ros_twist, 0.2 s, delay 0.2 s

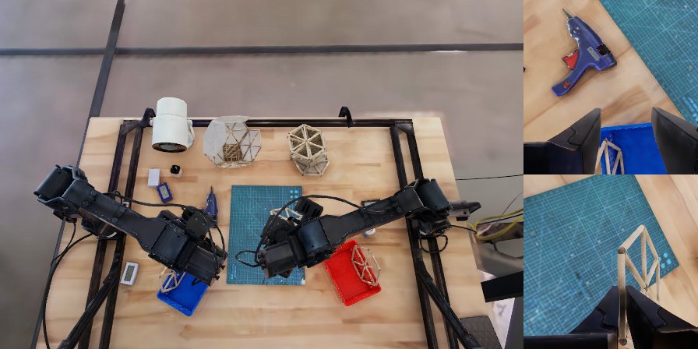R -50 -46 166, 46 23 -86, 82 -48 31, 4. L -69 177 168, 38 -12 -92, -56 -82 -13, 33. Camera -305 15 1054, 42 0 -91, -1 -100 0

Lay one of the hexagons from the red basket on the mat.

right_twist: {linear: {x: 0.026, y: 0.030, z: -0.070}, angular: {x: -0.16, y: -0.14, z: 0.20}}
right_gripper: {position: 0.000}
left_twist: {linear: {x: -0.069, y: 0.065, z: -0.014}, angular: {x: 0.06, y: 0.03, z: 0.07}}
left_gripper: {position: 0.035}
